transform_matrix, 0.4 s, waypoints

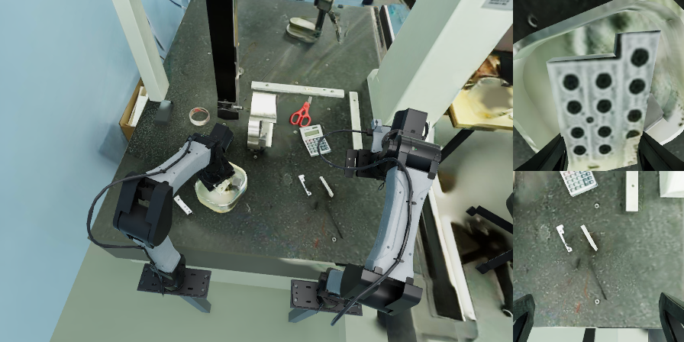R 278 -274 305, 46 2 -89, 1 -100 -2, 98. L 309 137 94, 14 -5 -99, 69 -71 13, 54. Camera -147 -13 932, 52 3 -85, 10 -99 2
right matrix: 0.890 0.013 0.456 0.278 0.004 -1.000 0.021 -0.274 0.456 -0.017 -0.890 0.305; gripper: 0.098
left matrix: 0.710 0.691 0.136 0.309 0.701 -0.711 -0.046 0.137 0.065 0.128 -0.990 0.094; gripper: 0.054

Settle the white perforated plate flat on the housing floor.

left matrix: 0.683 0.718 0.134 0.318 0.727 -0.685 -0.034 0.140 0.068 0.120 -0.990 0.087; gripper: 0.039
